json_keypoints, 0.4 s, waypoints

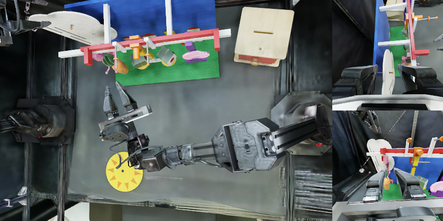R 95 85 267, 93 33 16, 33 -94 2, 24. L 253 195 409, 19 -55 -81, -98 -6 -19, 38. Camera 1 -209 875, 5 23 -97, 1 -97 -23
{"right": {"points": [-16.8, 45.3, 247.8, 87.4, 106.0, 266.3, 102.1, 64.2, 267.3]}, "left": {"points": [230.0, 261.1, 507.2, 224.4, 193.7, 404.0, 280.8, 196.9, 414.9]}}

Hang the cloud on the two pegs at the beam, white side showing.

{"right": {"points": [-17.7, 51.1, 255.4, 87.5, 109.4, 276.0, 101.5, 67.3, 276.0]}, "left": {"points": [250.5, 263.3, 514.7, 233.7, 201.0, 409.7, 289.6, 205.5, 413.2]}}
